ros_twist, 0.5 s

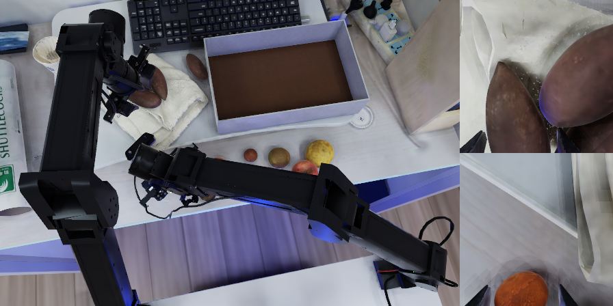R 308 198 18, 33 25 -91, 62 -79 0, 47. L 464 215 121, 12 -14 -98, 77 -61 18, 51. Camera 73 93 821, 31 -6 -95, -18 -98 1

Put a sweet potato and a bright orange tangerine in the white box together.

right_twist: {linear: {x: 0.001, y: 0.002, z: -0.005}, angular: {x: 0.01, y: 0.00, z: 0.00}}
right_gripper: {position: 0.021}
left_twist: {linear: {x: 0.000, y: 0.000, z: -0.005}, angular: {x: 0.00, y: 0.00, z: -0.01}}
left_gripper: {position: 0.024}
